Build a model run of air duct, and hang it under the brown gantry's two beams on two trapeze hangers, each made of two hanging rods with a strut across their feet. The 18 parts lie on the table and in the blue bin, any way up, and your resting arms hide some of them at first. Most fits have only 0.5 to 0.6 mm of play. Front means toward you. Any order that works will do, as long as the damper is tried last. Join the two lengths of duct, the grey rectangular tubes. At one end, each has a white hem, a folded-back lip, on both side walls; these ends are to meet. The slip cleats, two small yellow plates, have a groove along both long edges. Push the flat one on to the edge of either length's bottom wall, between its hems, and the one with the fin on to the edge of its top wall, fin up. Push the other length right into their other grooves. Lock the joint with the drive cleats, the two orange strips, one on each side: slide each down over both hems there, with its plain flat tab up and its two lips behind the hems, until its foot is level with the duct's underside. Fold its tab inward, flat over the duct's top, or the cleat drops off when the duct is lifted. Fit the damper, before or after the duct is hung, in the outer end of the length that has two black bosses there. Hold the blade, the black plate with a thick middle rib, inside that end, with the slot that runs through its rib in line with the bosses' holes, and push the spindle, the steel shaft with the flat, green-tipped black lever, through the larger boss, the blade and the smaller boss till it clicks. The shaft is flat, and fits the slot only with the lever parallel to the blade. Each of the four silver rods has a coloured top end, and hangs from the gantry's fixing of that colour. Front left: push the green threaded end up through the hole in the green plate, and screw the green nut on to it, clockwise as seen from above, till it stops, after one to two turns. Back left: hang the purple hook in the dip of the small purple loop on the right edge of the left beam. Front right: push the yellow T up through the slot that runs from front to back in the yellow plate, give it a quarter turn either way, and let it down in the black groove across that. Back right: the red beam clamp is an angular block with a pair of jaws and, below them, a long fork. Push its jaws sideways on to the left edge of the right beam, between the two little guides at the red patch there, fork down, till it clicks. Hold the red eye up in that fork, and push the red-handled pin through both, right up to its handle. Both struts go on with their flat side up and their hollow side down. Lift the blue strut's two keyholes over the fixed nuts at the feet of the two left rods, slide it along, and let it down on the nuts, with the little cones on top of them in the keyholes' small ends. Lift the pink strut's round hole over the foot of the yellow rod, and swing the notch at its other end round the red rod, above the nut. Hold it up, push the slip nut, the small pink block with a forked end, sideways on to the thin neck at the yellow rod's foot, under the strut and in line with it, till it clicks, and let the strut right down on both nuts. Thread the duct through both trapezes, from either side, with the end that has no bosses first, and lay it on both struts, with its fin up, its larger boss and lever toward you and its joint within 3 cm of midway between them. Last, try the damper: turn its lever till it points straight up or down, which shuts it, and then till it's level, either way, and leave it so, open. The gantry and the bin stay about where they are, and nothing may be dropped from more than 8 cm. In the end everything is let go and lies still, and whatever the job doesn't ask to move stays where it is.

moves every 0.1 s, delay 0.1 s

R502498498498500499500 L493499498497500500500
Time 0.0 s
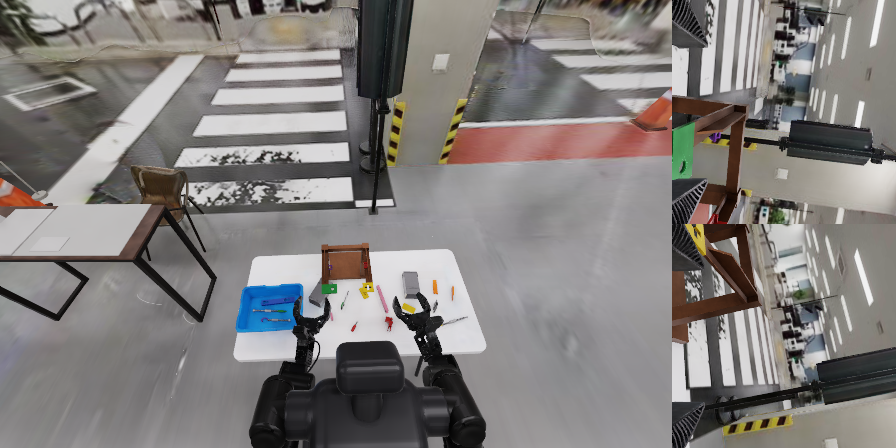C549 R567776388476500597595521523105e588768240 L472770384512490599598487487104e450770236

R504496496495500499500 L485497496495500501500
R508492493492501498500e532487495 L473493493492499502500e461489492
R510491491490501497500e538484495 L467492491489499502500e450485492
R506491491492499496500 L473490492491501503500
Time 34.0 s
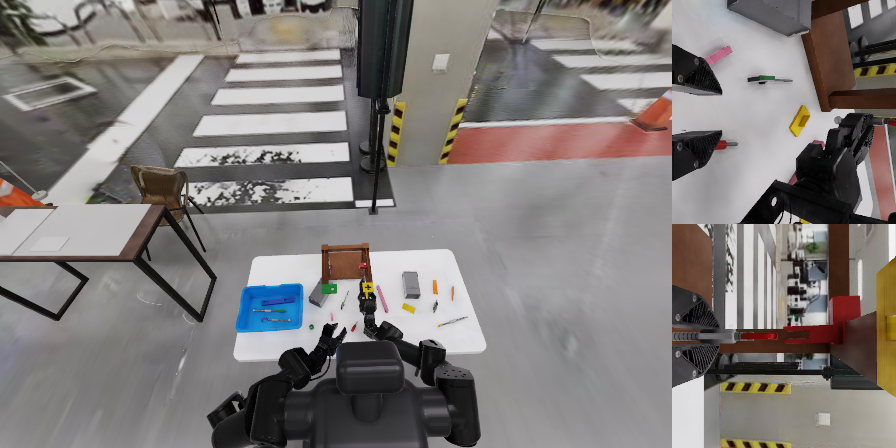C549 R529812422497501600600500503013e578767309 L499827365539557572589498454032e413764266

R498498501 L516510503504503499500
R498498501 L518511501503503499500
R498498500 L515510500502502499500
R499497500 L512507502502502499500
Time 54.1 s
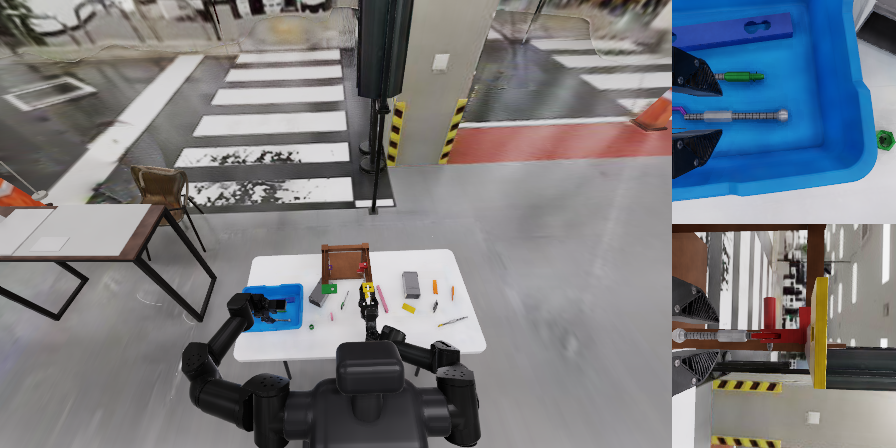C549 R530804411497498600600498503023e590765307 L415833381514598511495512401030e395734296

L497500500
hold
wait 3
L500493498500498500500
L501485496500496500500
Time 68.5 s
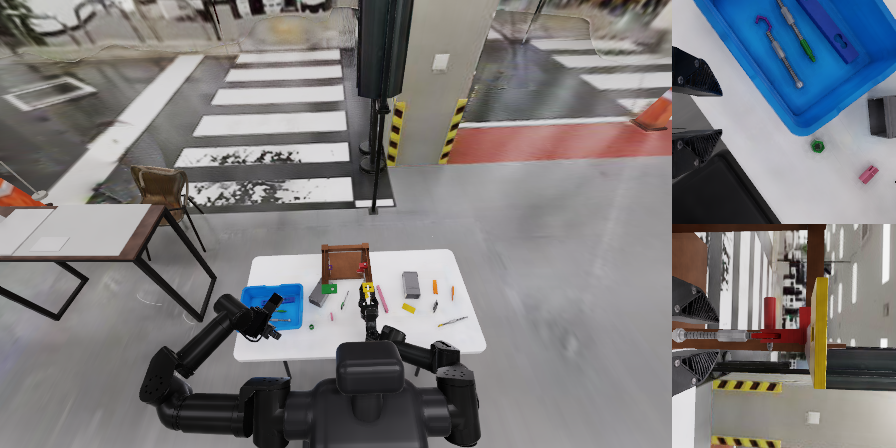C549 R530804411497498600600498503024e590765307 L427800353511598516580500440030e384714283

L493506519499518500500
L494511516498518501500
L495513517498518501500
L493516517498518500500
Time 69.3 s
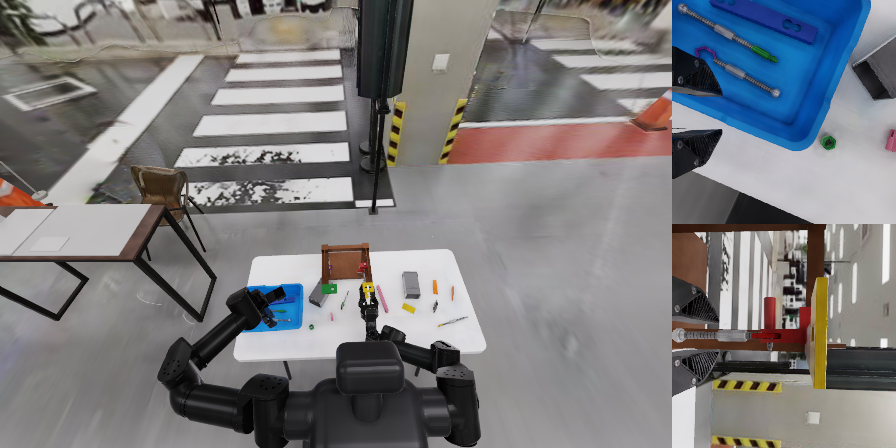C549 R530804411497498600600498503024e590765307 L421811369516599505538498407030e388722292

L487526519498517501500
L488528518498517501500
L488527517498515501500
L490519511498509501500
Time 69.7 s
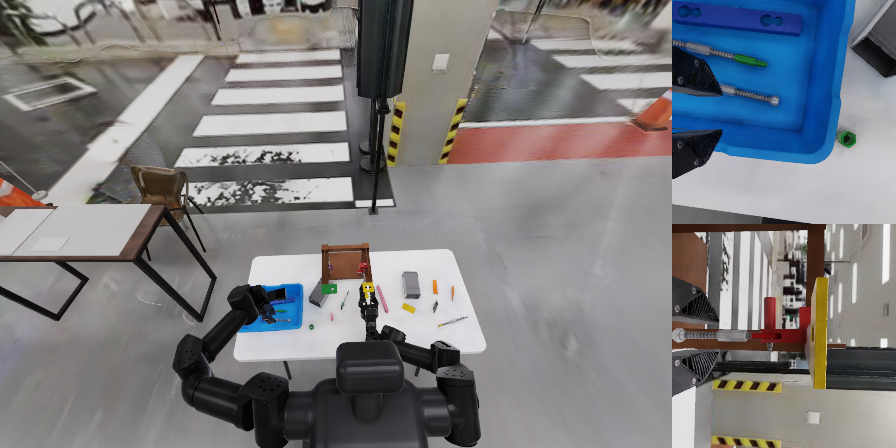C549 R530804411497498600600498503024e590765307 L418822376516599498513496401030e392727298

L491515509499507501500
L493514509500507501500
L494514507499506501500
L494511506499505501500
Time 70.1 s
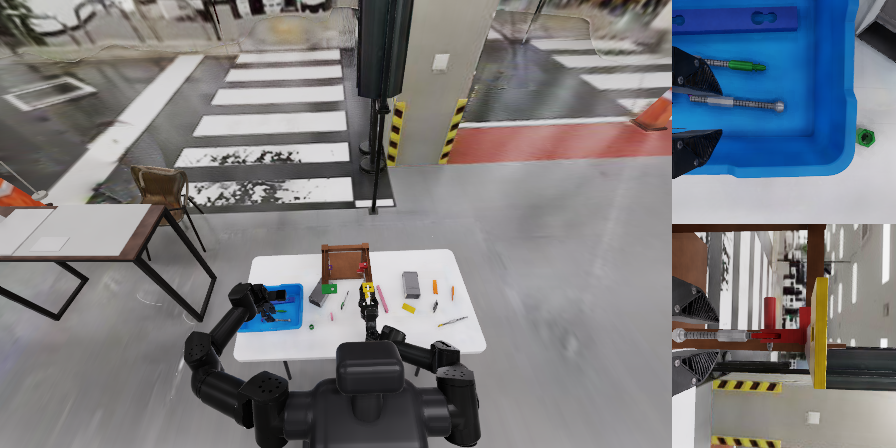C549 R530804411497498600600498503024e590765307 L416828379515599496503495400030e396731303

L495509506500504501500
L496506503
L496505502500502501500
L496505503500503501500
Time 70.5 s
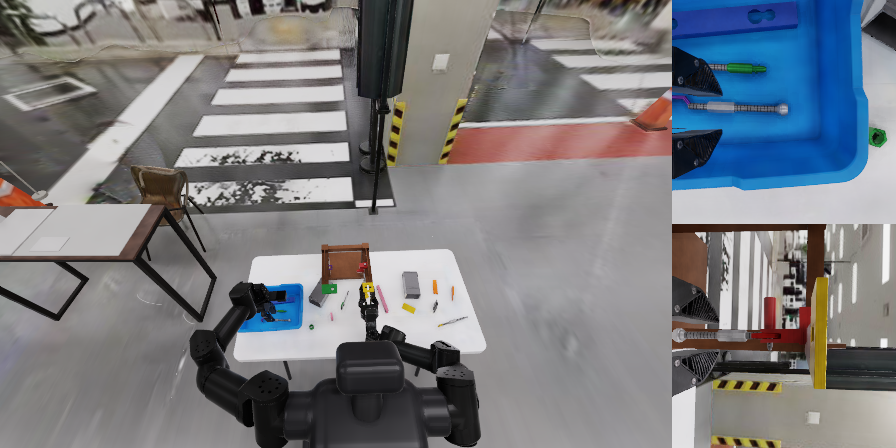C549 R530804411497498600600498503024e590765307 L415831381515599495499495400030e399733306

L497506504499503500500
L496506504
L496505503500501501500
L497502501
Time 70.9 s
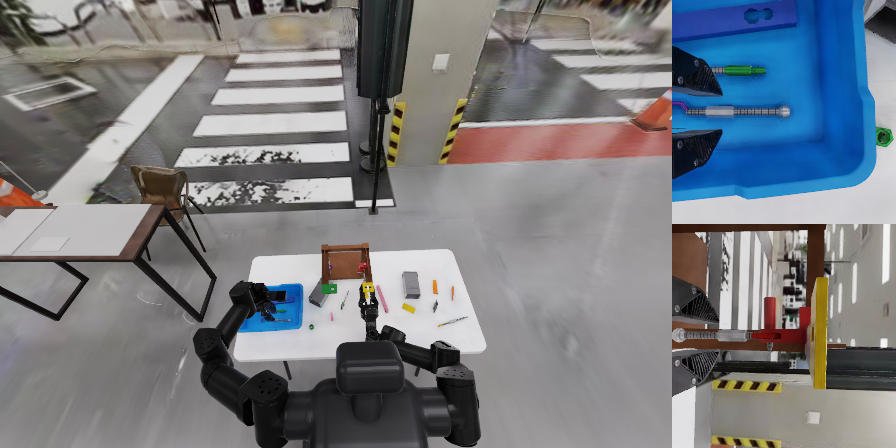C549 R530804411497498600600498503024e590765307 L414833382514599494496494400030e401734308

hold
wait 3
L497494497500499500500
L496488494500497501500
L492476487500493501500
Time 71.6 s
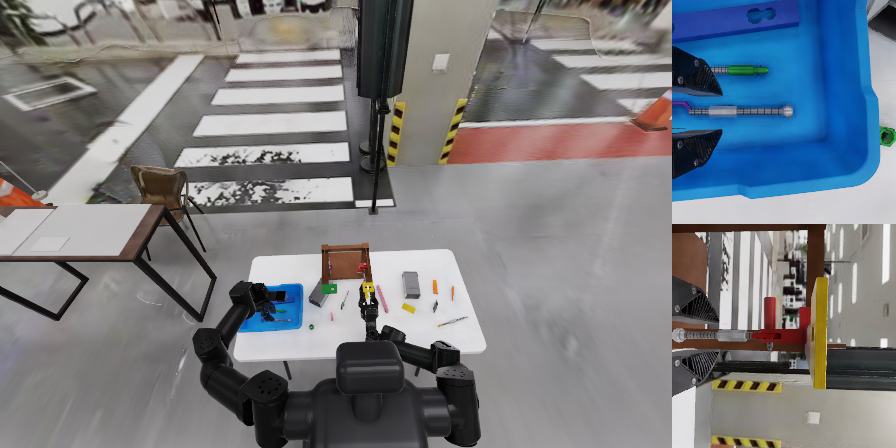C549 R530804411497498600600498503024e590765307 L412831381513599494498495400030e398732305

L492467481500490501500
L487461476500487502500
L489460473500486502500
L487462471500485502500
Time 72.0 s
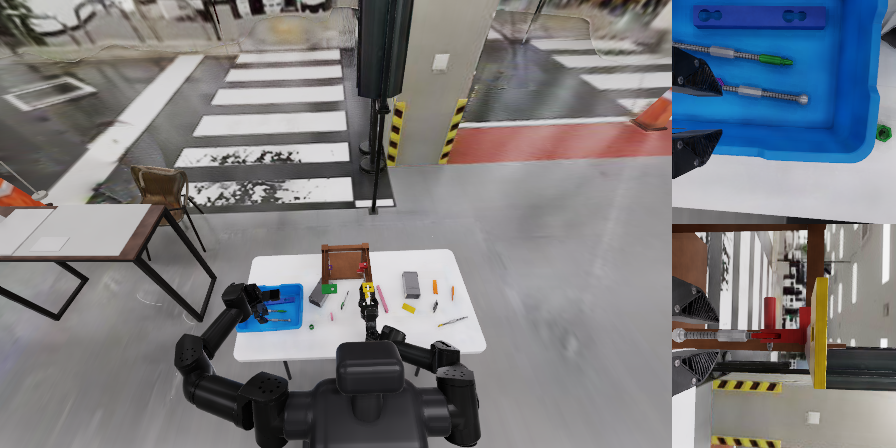C549 R530804411497498600600498503024e590765307 L408819374512599496514494401030e391725297

L487464471500484502500
L485469469500483503500
L485472469500483503500
L485479469500484503500
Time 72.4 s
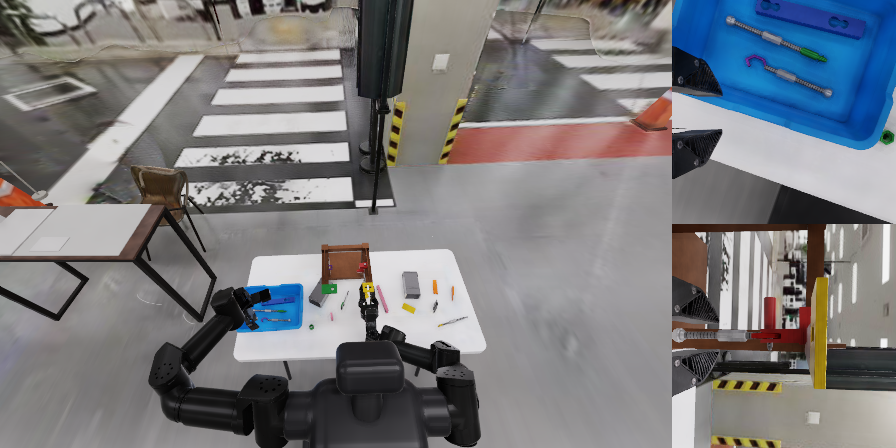C549 R530804411497498600600498503024e590765307 L401804360509600498541495409030e384713284

L485483470500484503500
L491491480499490502500
L489494481500490502500
L487496474500485502500
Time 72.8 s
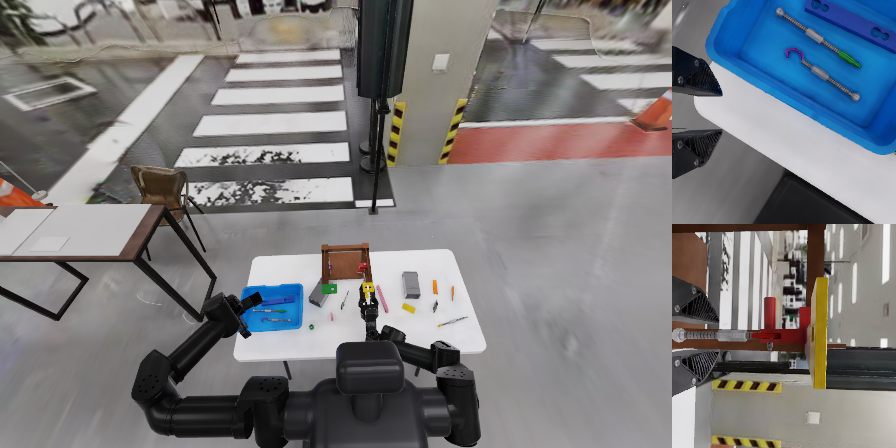C549 R530804411497498600600498503024e590765307 L397800350506600500557496418030e382704276

L481499469499483503500
L485502473500486502500
L489503480500490502500
L491504484499492502500
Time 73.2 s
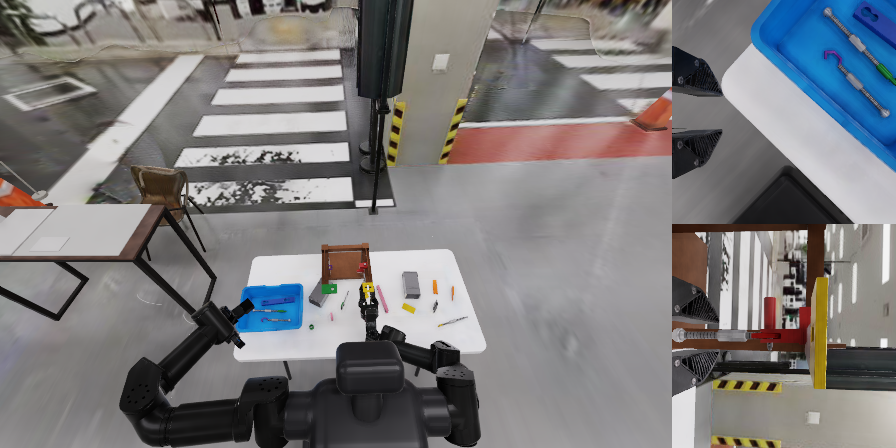C549 R530804411497498600600498503024e590765307 L390800340502600501573499432030e382699270

L493506486499493501500
L492506487500493501500
L493504489500494501500
L494503492500495501500
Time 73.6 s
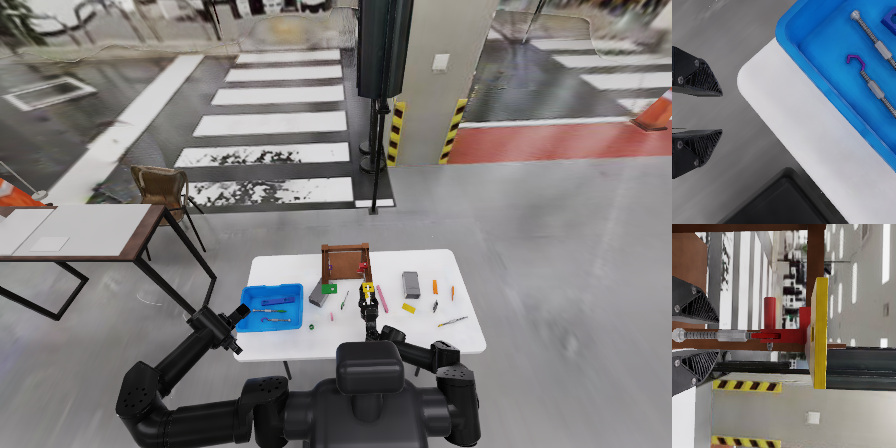C549 R530804411497498600600498503024e590765307 L389802335501600501578499438030e382697268

L496502495500497501500
L496503495499497500500
L496503494499497500500
L495504494500497501500
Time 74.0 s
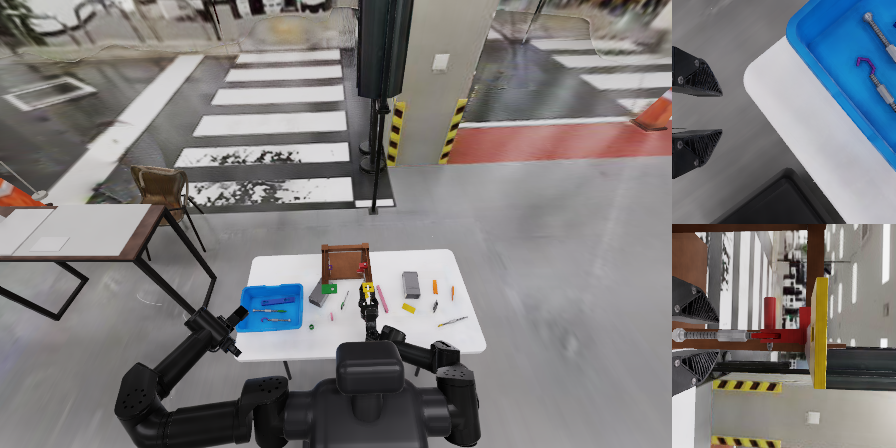C549 R530804411497498600600498503024e590765307 L387804333501600500581500442030e382697267

L496504494500497501500
L498502496
L498500498
L498500499
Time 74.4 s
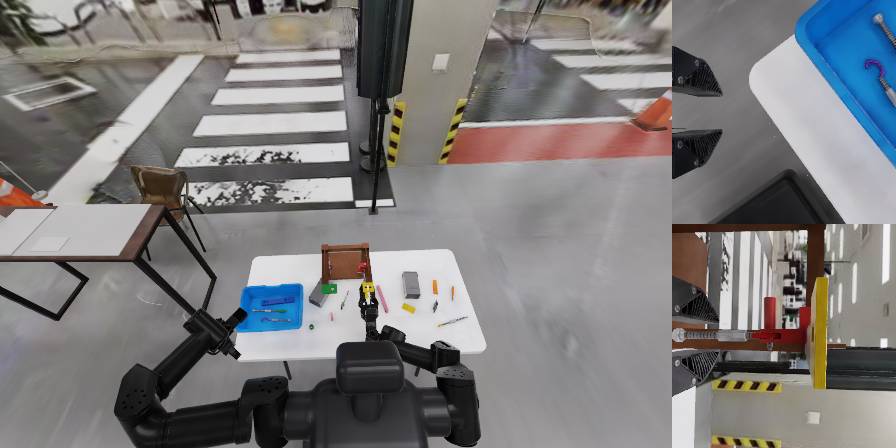C549 R530804411497498600600498503024e590765307 L387805332500600500582500443030e382697267

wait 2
L501496504500501499500
L504493508500504499500
L509489519500510499500
L515487524500514498500
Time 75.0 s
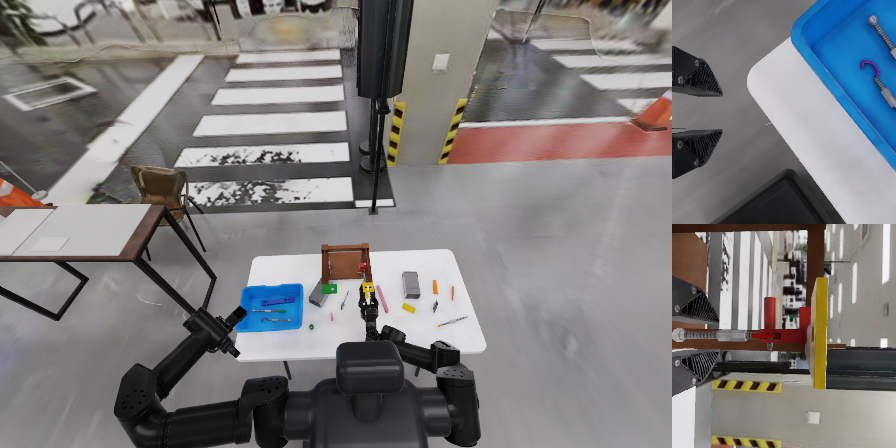C549 R530804411497498600600498503024e590765307 L387802335501600499579499438030e382698269

L519489530500516497500
L519493531500517497500
L520499532500518496500
L518503532500517496500
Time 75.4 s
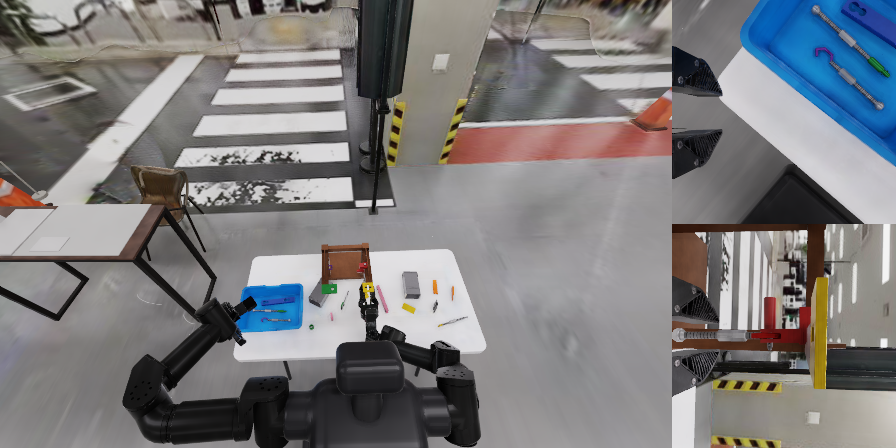C549 R530804411497498600600498503024e590765307 L394799346504600499563497423030e382702274

L517509531500516497500
L516513530500516497500
L511510518499510498500
L509513517499509498500
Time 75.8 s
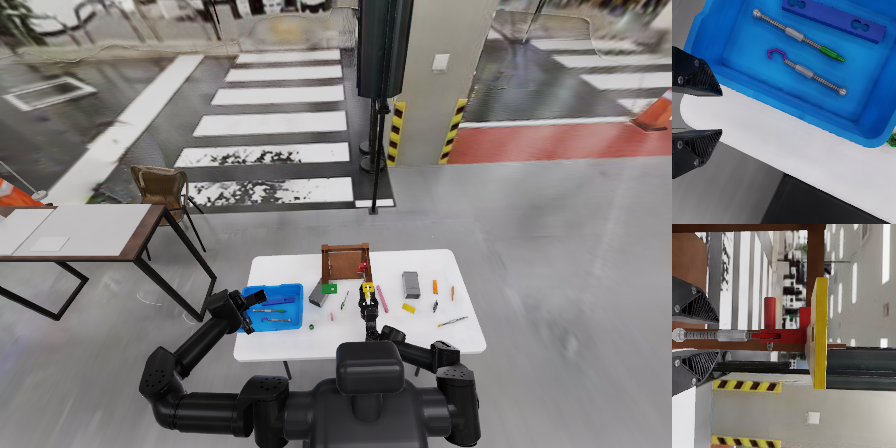C549 R530804411497498600600498503024e590765307 L400802357508600497544494410030e383711282

L512517523500513498500
L512517519500511498500
L510519518500509498500
L510523521500511498500
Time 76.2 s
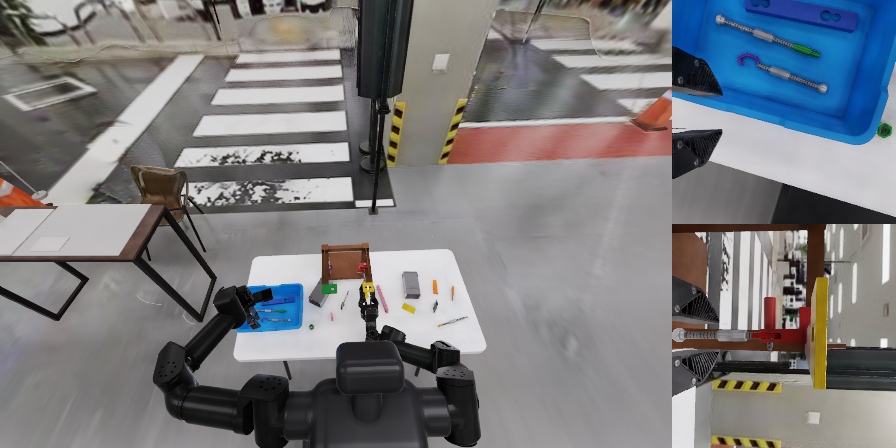C549 R530804411497498600600498503024e590765307 L405809366510599496527493404030e387719290

L511523519499511498500
L509524518499510498500
L509526520500510498500
L508527517499509499500
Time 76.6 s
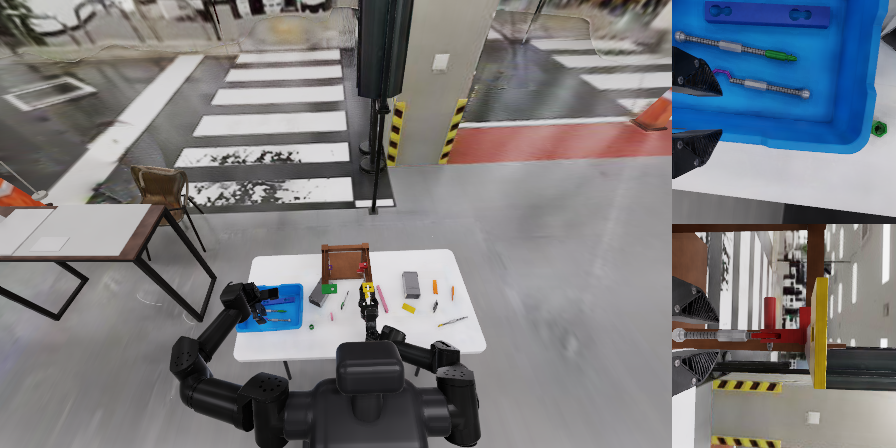C549 R530804411497498600600498503024e590765307 L410819375513599494511492401030e392727298

L506523514499507499500
L505519511500506499500
L503516509500504499500
L503513508500503500500
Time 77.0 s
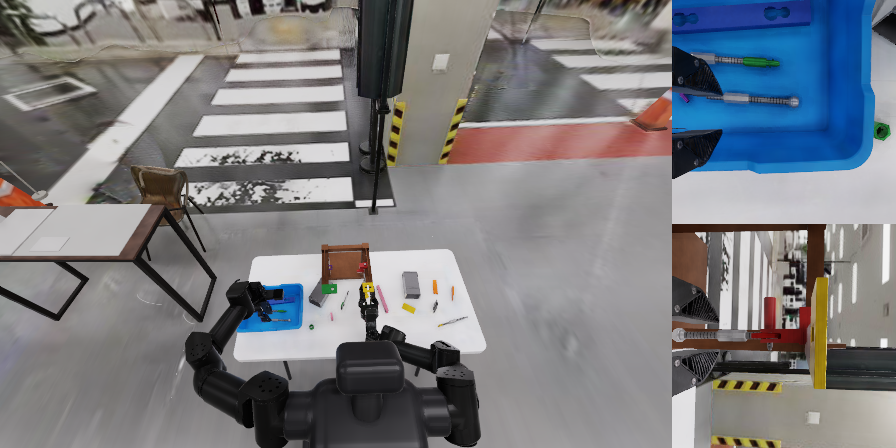C549 R530805411497498600600498503024e590765307 L412827379514599492502492400030e397732304

L502510507500503500500
L502507504
L501506503500502500500
L502506504
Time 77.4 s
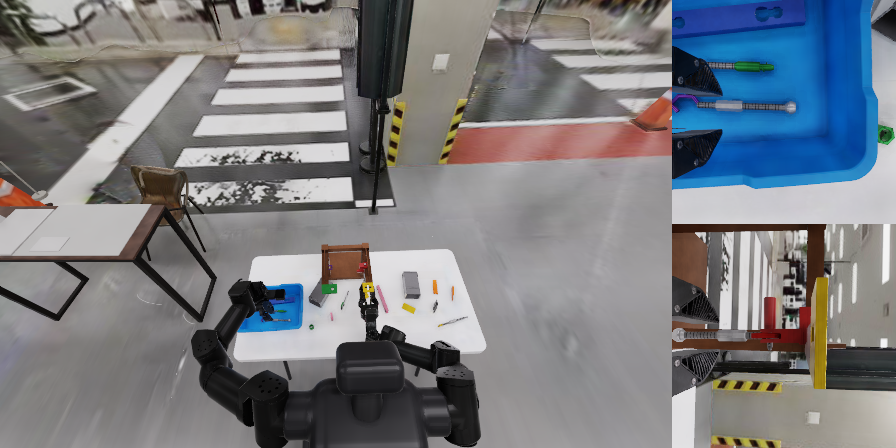C549 R530805411497498600600498503024e590765307 L413831381513599492498492400030e400734307

L502507504500502500500
L501507504
L501506503500501500500
L501503502
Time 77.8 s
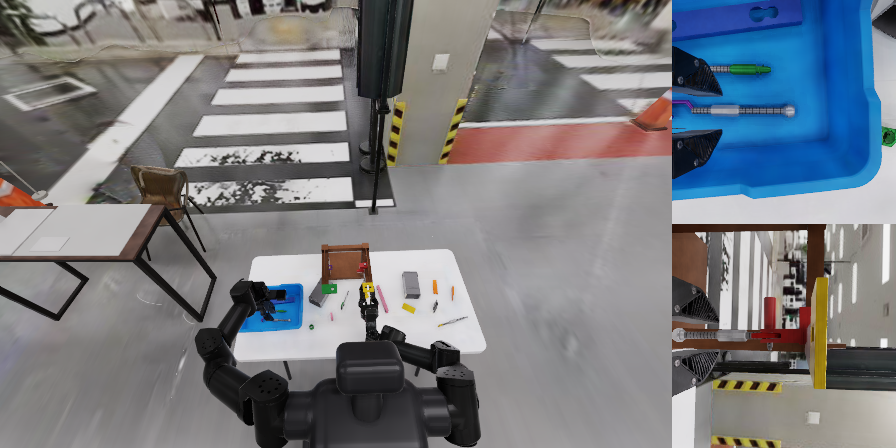C549 R530805411497498600600498503024e590765307 L413833382514599491496492400030e402735309

hold
hold
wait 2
L507500502501499498500
L512499504503498495500
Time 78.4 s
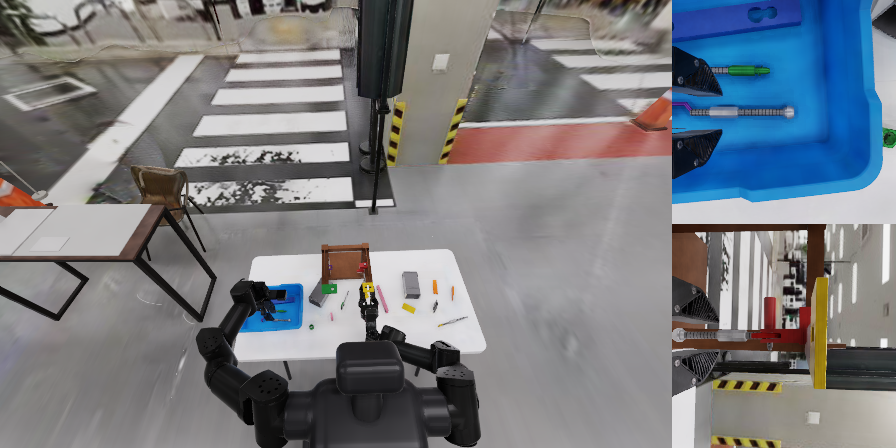C549 R530805411497498600600498503024e590765307 L414833383514599492497492400030e403736309

L524498508505495491500
L529497511507493488500
L533494512508491486500
L532493512508490486500
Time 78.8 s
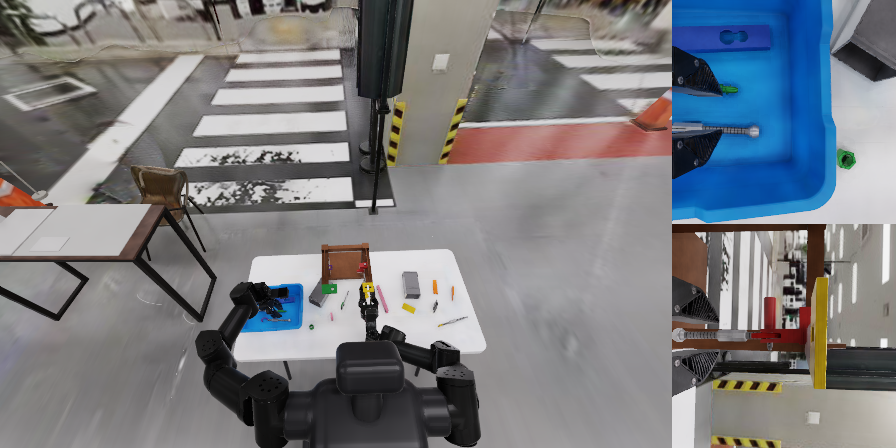C549 R530805411497498600600498503024e590765307 L425832388530595504506502400030e402737306

L530491513507489487500
L529490513507489487500
L524487513507488487500
L521487512506488487500
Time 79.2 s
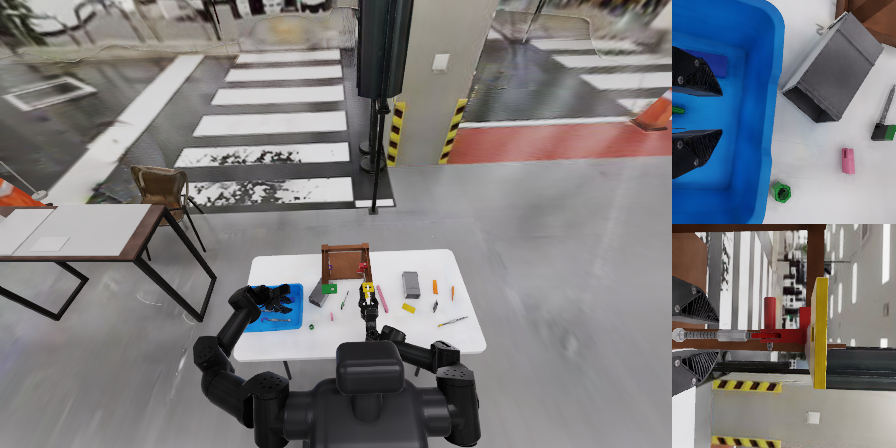C549 R530805411497498600600498503024e590765307 L436828394544588519521510403030e400739303

L517485513506487488500
L515485513506486488500
L511484512505486488500
L508484511504486489500
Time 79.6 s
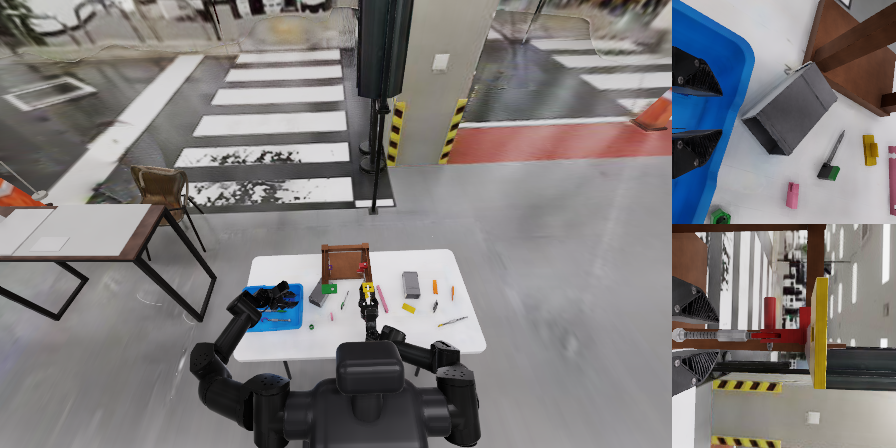C549 R530805411497498600600498503024e590765307 L443822401554575538545513411030e398740297

L503483511504485489500
L501483510503485489500e497507484
L497486508502484490500e497507483
L497484508502483490500
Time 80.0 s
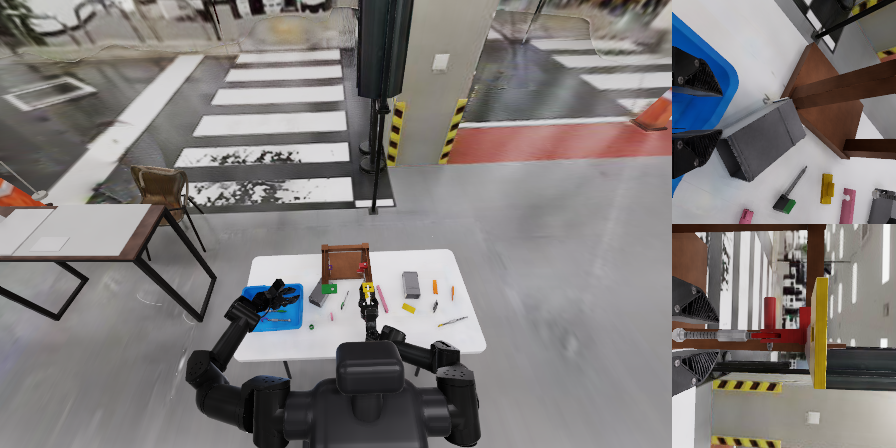C549 R530805411497498600600498503024e590765307 L443816405554566553563510423030e397741292

L493486505501484491500
L489487504501484491500
L486489502500483491500
L485490499499483492500
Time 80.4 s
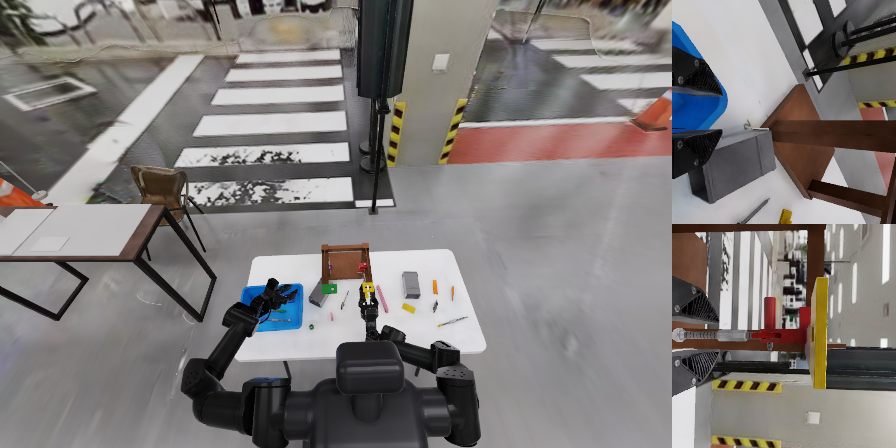C549 R530805411497498600600498503024e590765307 L440810408548557567581501441030e396742286

L482491497498483493500
L482493495497484493500
L480495492496484493500
L479496490496483493500
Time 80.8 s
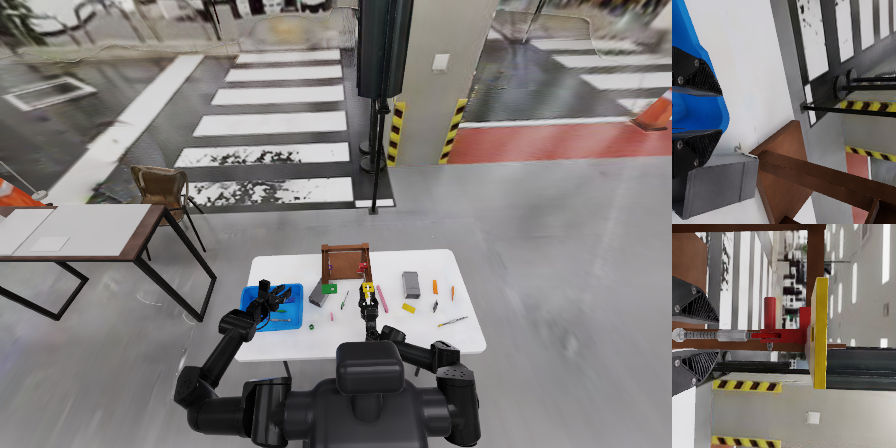C549 R530805411497498600600498503024e590765307 L431807407534555577594489467030e393740280

L478498485495483494500
L479499482494484495500
L479500479493484495500
L480500476492484495500e494491482
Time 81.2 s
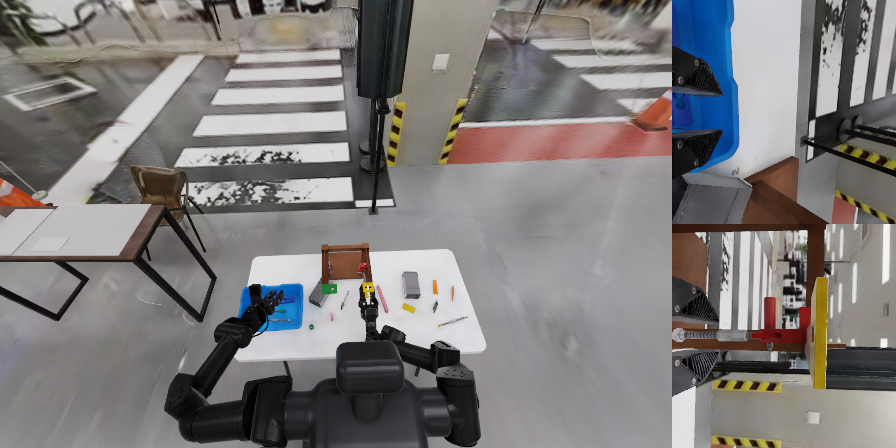C549 R530805411497498600600498503024e590765307 L423806401520558579597480490030e390737274

L482502471490485496500e494489481
L483502468490486496500
L490501479494493498500
L493502478493494499500
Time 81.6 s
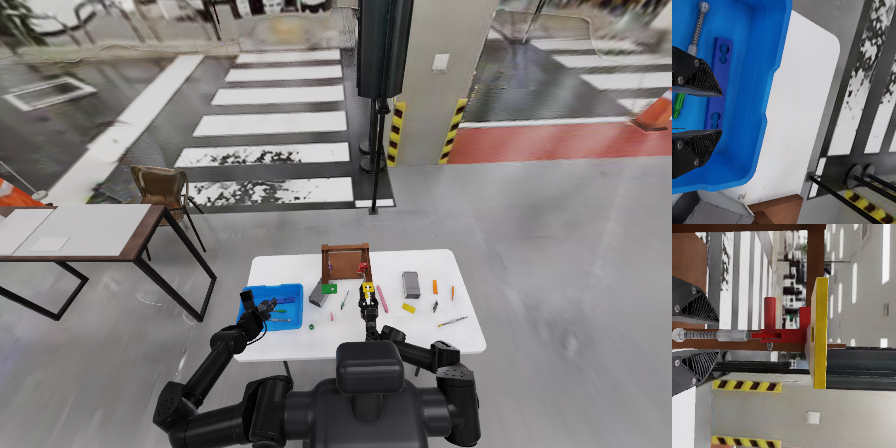C549 R530805411497498600600498503024e590765307 L415807391508567574596474513030e388732267

L491502470491491498500
L493501473492493499500
L495501471491494500500
L496500466490494500500
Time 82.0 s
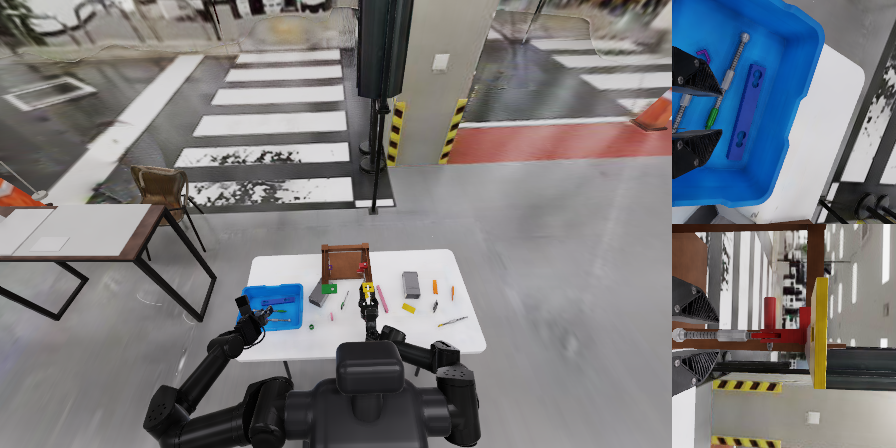C549 R530805411497498600600498503024e590765307 L411809378500577564592475529030e386727262

L497500465490494499500
L499499465490495500500
L500497464490496501500
L501496464490497500500
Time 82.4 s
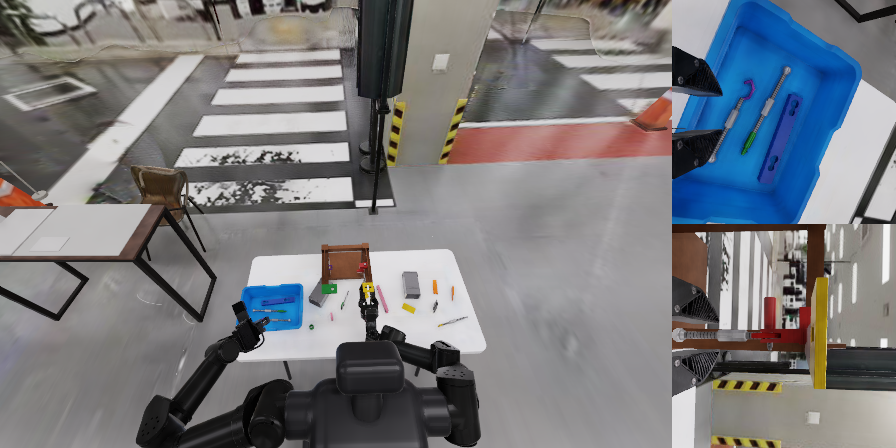C549 R530805411497498600600498503024e590765307 L409809365496584553590480539030e386726256

L501498479494498500500
L501496479494499501500
L503495469491499501500
L503495464490500502500
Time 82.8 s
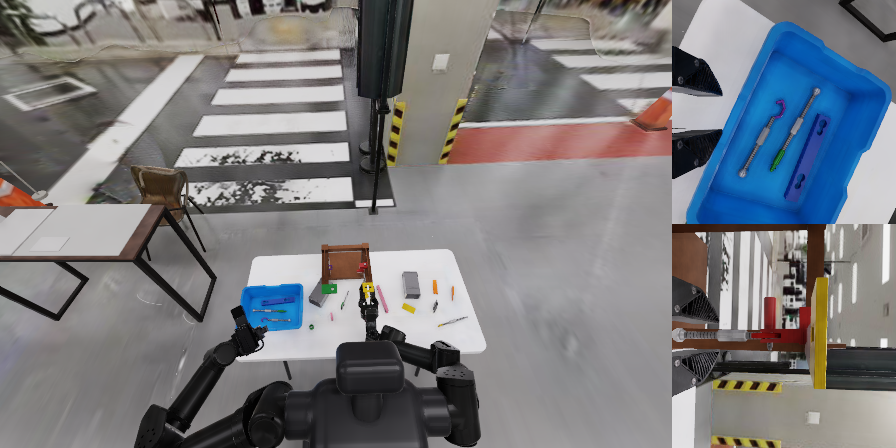C549 R530805411497498600600498503024e590765307 L409808354493590543589486544030e387726251

L502496479494500501500
L503496482495501501500
L502495479494501502500
L503496479495501501500
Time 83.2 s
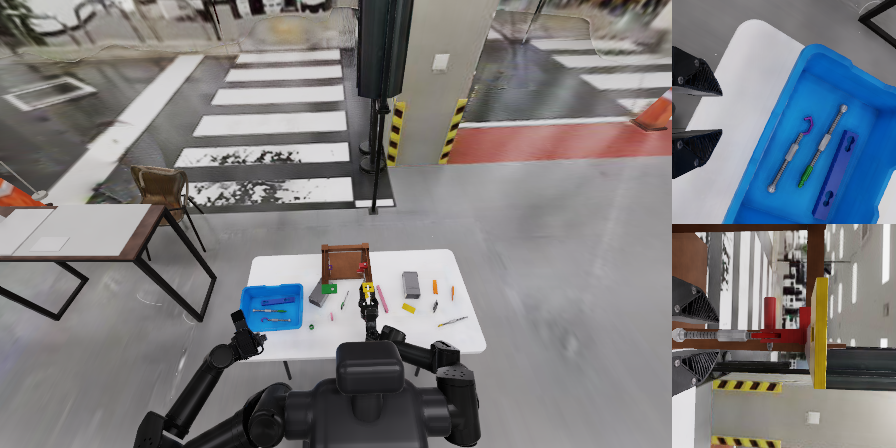C549 R530805411497498600600498503024e590765307 L410807342490594532589494545030e388725247

L503496484496501501500
L502497486496501501500
L502497490
L502498492498500500500
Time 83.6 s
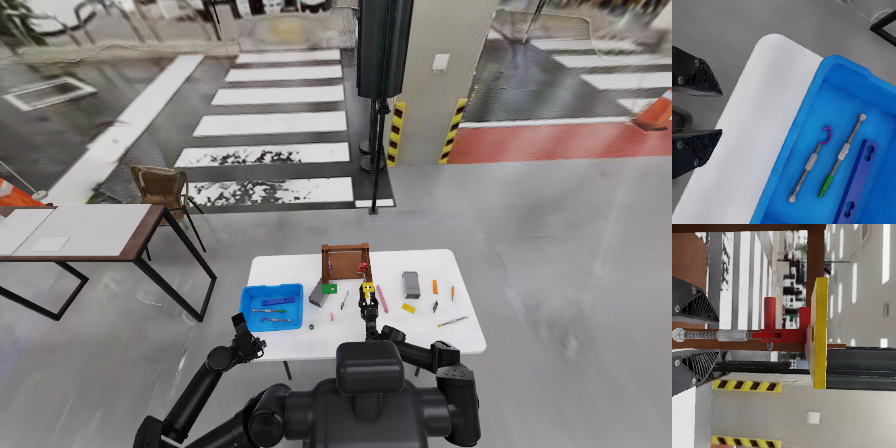C549 R530805411497498600600498503024e590765307 L410806337489596527589497545030e389725245

L503498492498500500500
L502498493498501501500
L502498492498501501500
L503498492498501500500
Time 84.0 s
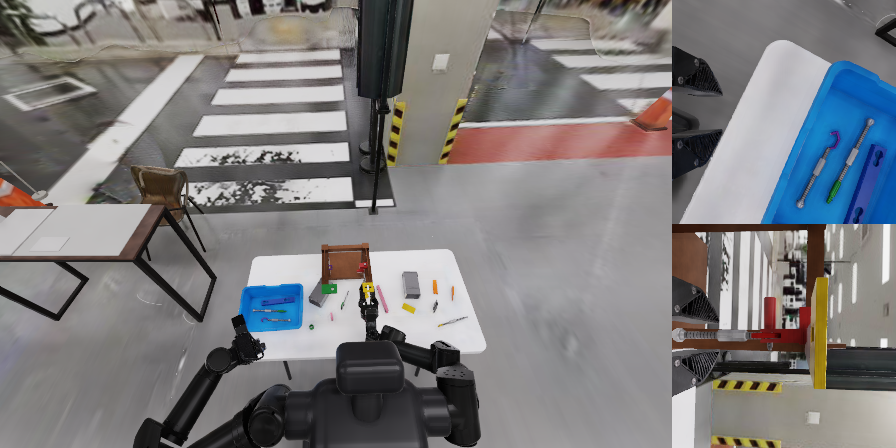C549 R530805411497498600600498503024e590765307 L410805334488596524589500545030e389724244

L503498495
L501499498
hold
L502499499
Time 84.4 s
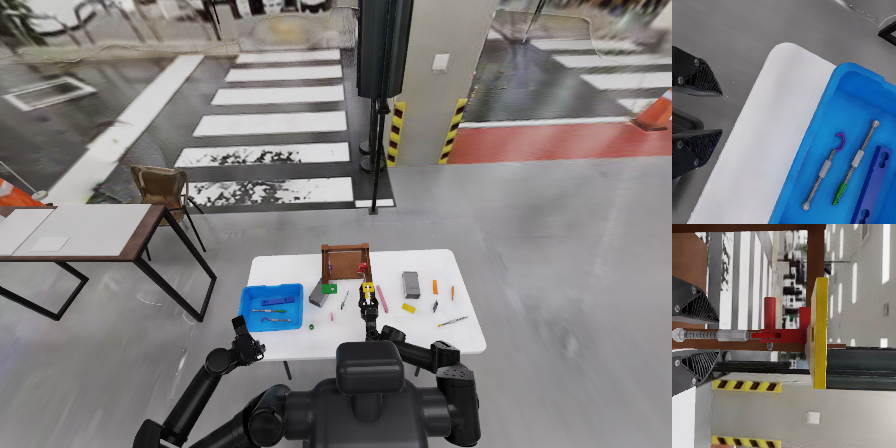C549 R530805411497498600600498503024e590765307 L410805332488597523589500545030e389724244

L502499499
hold
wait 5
L501501504499498499500
L502502507500495498500
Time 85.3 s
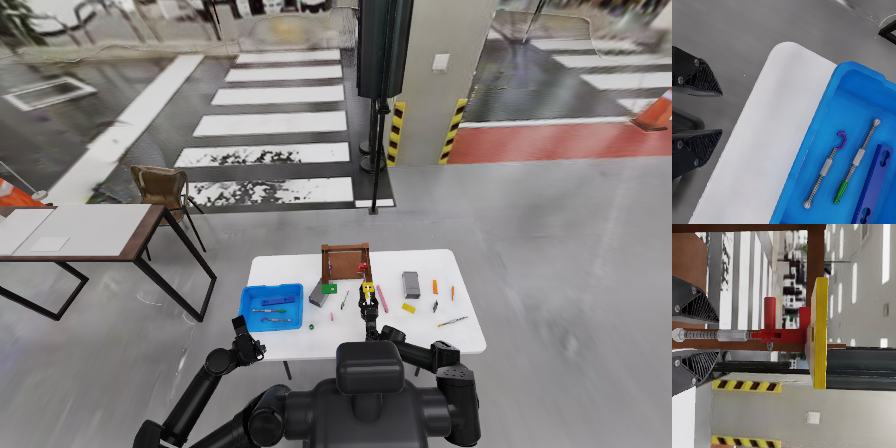C549 R530805411497498600600498503024e590765307 L411805332489597523589499545030e389724244

L502501513501491495500
L505500515501487492500
L505497518501486490500
L507495517502486488500
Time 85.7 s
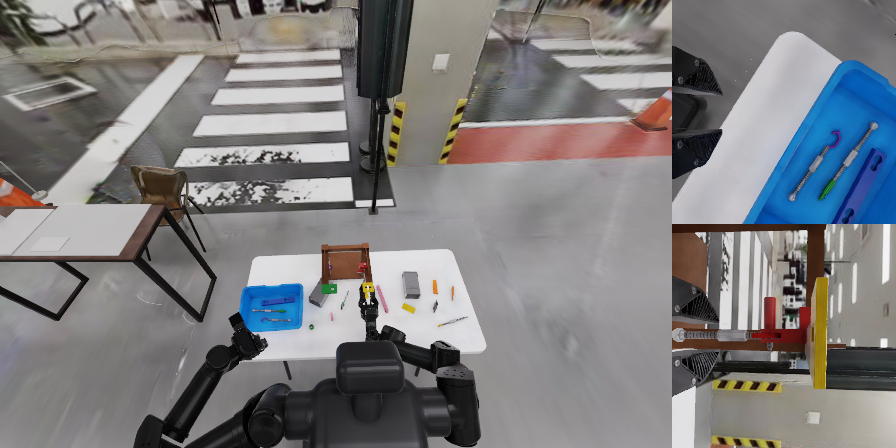C549 R530805411497498600600498503024e590765307 L414804338497597523580489559030e389726246

L506493517502486488500
L508492515502486487500
L508490515502487486500
L508490514502487486500
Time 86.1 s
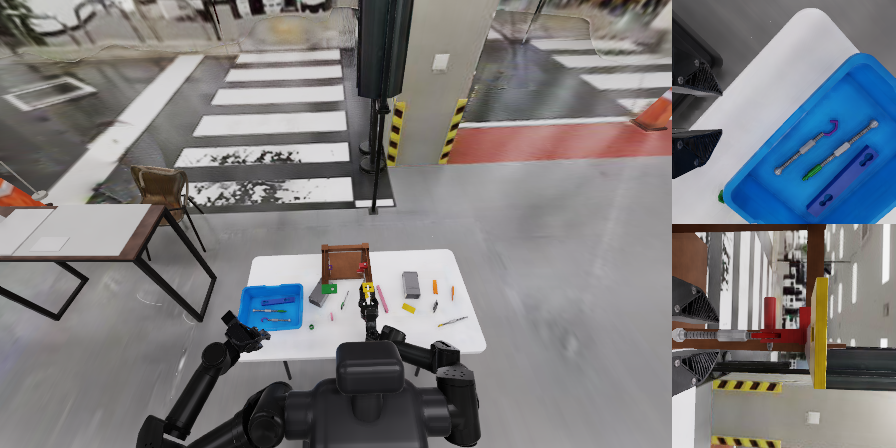C549 R530805411497498600600498503024e590765307 L418801344511596526563473572030e390728247

L507490515502487486500
L508490515501487486500
L507493516500487486500
L507495518499487486500
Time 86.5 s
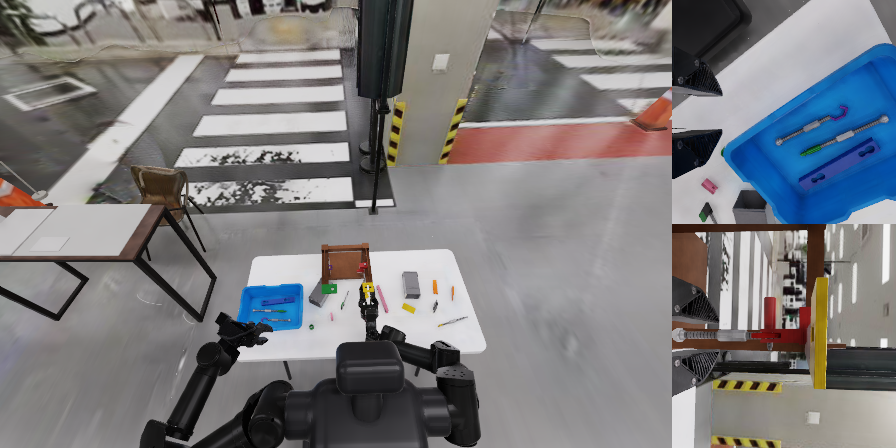C549 R530805411497498600600498503024e590765307 L422796350525592531542461582030e391731248

L504502521497486488500
L503508524495486489500
L499517526492488494500
L494524527491490499500
